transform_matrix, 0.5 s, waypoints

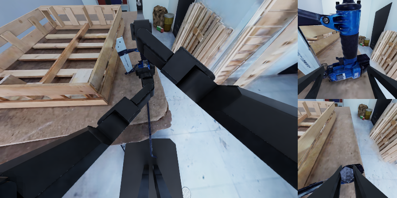R 784 66 318, 88 9 -46, 10 -99 0, 23. L 725 56 150, 99 16 3, 16 -99 1, 85. Base. Camera 218 24 549, 50 0 -87, 0 -100 0
right matrix: 0.455 0.104 0.884 0.784 0.049 -0.995 0.092 0.066 0.889 0.002 -0.458 0.318; gripper: 0.023
left matrix: -0.029 0.164 0.986 0.725 0.010 -0.986 0.165 0.056 1.000 0.015 0.027 0.150; gripper: 0.085
base: 0.000 0.000 0.000

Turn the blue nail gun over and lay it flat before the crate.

right gripper: 0.000
left matrix: -0.017 0.159 0.987 0.779 0.003 -0.987 0.159 0.080 1.000 0.006 0.017 0.146; gripper: 0.086
